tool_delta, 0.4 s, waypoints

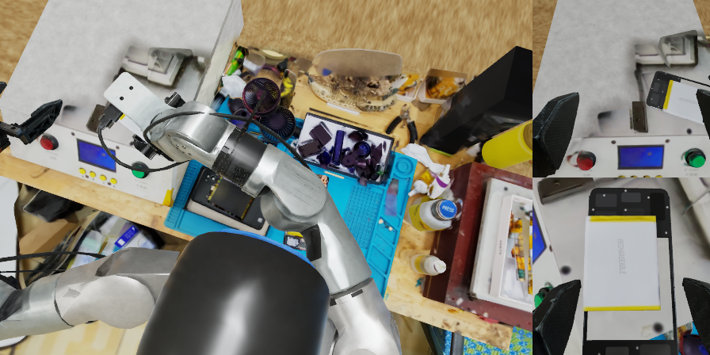R -193 550 206, -47 79 40, 63 -2 78, 71. L -330 435 198, 28 53 80, 94 0 -33, 82. Camera 702, 0 98 19, 100 0 0

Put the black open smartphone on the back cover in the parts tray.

R471505467516492468511 L500500500500500500500
